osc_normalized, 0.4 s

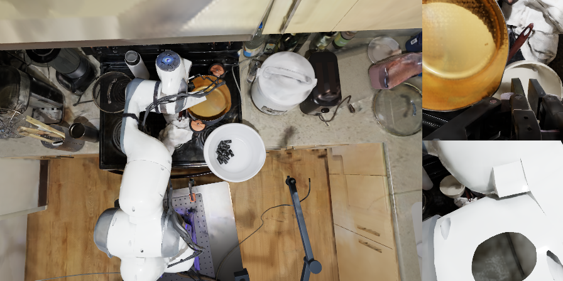R 587 -171 254, -1 2 -100, -24 97 2, 12. Camera 261 -240 1250, 12 -2 -99, -19 -98 0

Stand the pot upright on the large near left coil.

[-0.010, -0.028, -0.233, -0.016, -0.027, -0.009, 0.34]
